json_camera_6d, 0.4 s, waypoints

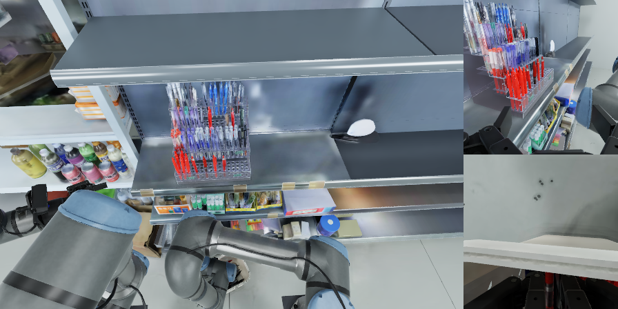R -106 711 1285, 10 76 64, -42 -55 72, 13. L -361 125 723, 87 -25 42, 47 69 -55, 88. Camera 1525, -1 -62 -78
{"right": {"position": [-0.106, 0.711, 1.285], "rotation": [-0.903, 0.339, -0.266, -0.419, -0.548, 0.724], "gripper": 0.013}, "left": {"position": [-0.361, 0.125, 0.723], "rotation": [0.151, -0.678, -0.720, 0.466, 0.691, -0.553], "gripper": 0.088}}

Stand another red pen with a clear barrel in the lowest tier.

{"right": {"position": [-0.104, 0.720, 1.291], "rotation": [-0.903, 0.340, -0.264, -0.418, -0.547, 0.726], "gripper": 0.014}, "left": {"position": [-0.361, 0.125, 0.723], "rotation": [0.150, -0.677, -0.720, 0.467, 0.691, -0.552], "gripper": 0.088}}
